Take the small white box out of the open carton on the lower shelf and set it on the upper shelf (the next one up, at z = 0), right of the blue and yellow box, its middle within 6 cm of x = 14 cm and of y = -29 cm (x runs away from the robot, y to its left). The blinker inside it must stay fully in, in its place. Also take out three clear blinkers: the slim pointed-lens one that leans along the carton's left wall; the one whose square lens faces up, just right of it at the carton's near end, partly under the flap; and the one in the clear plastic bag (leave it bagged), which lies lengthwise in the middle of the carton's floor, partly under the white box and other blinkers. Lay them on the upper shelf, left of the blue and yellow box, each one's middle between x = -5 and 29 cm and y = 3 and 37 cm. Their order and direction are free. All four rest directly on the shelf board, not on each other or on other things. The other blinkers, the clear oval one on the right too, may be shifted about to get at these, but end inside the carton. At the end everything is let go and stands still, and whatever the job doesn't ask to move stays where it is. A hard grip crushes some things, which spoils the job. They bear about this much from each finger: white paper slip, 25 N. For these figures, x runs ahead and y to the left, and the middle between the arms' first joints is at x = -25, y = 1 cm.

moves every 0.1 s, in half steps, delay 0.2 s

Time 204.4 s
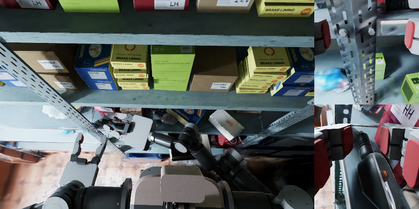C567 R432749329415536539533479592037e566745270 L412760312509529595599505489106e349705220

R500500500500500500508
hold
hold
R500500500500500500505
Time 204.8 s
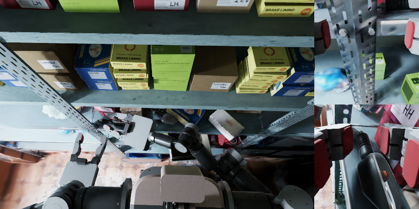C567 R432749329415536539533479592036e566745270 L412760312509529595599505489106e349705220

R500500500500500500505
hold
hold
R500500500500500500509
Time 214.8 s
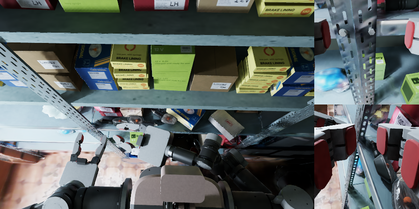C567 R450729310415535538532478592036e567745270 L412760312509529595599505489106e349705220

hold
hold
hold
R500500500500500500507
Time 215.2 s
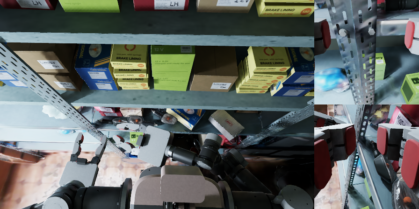C567 R450729310415535538532478592036e567745270 L412760312509529595599505489106e349705220

hold
hold
R500500500500500500509
hold
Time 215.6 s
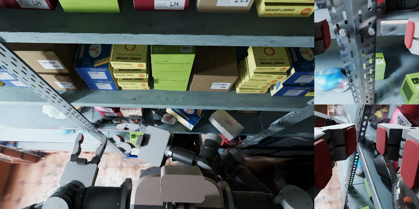C567 R450729310415535538532478592043e567745270 L412760312509529595599505489106e349705220

hold
hold
R500500500500500500506
hold
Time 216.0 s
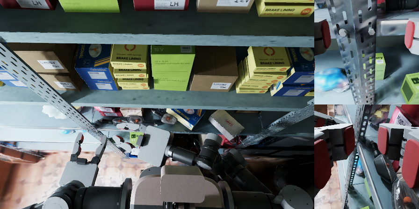C567 R450729310415535538532478592045e567745270 L412760312509529595599505489106e349705220

R500500500500500500540
R500500500500500500540
R500500500500500500540
R500500500500500500530
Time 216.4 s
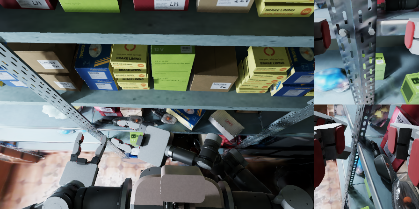C567 R450729310415535538532478592080e567745270 L412760312509529595599505489106e349705220

R500500500500500500510
hold
hold
hold
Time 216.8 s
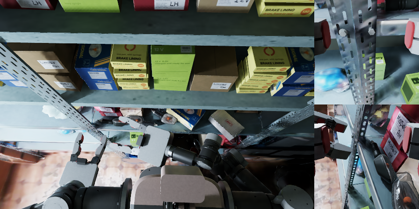C567 R450729310415535538532478592106e567745270 L412760312509529595599505489106e349705220

hold
hold
hold
hold
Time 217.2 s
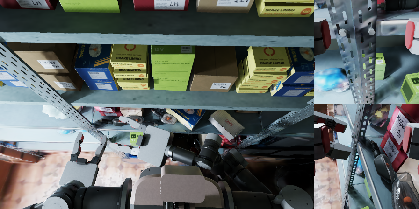C567 R450729310415535538532478592106e567745270 L412760312509529595599505489106e349705220

hold
hold
hold
hold
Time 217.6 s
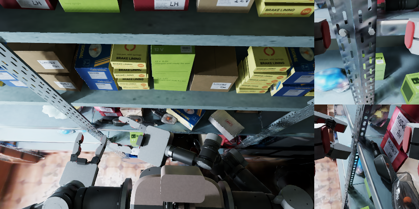C567 R450729310415535538532478592106e567745270 L412760312509529595599505489106e349705220

hold
hold
hold
hold
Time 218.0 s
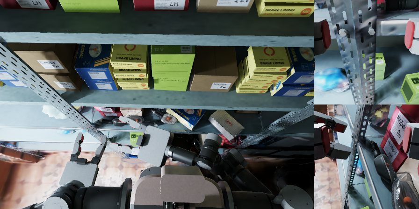C567 R450729310415535538532478592106e567745270 L412760312509529595599505489106e349705220

done
